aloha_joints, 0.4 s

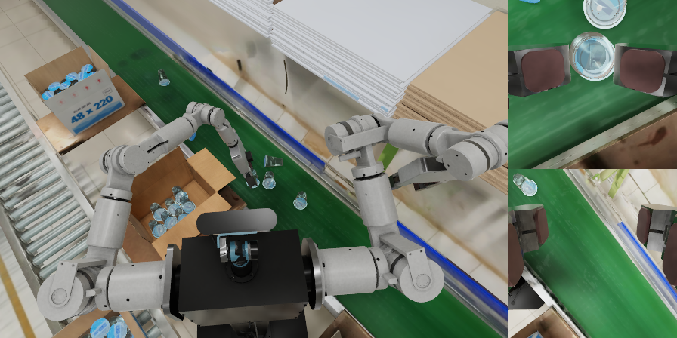R joints -145 -102 99 104 10 147 -158, 260 -511 439, 30 -1 -95, -3 -100 0, 101. L joints -19 102 50 -43 23 -64 -132, 563 -50 74, 4 -26 -97, -99 -14 0, 8. Camera -196 -26 1313, 54 -2 -84, -7 -100 -2
[-0.335, 1.778, 0.873, -0.747, 0.406, -1.108, -2.309, 0.07, -2.523, -1.777, 1.727, 1.824, 0.177, 2.572, -2.755, 1.00]

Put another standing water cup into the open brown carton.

[-0.523, 1.675, 0.702, -0.775, 0.503, -1.302, -2.324, 0.00, -2.523, -1.777, 1.727, 1.824, 0.177, 2.572, -2.755, 1.00]
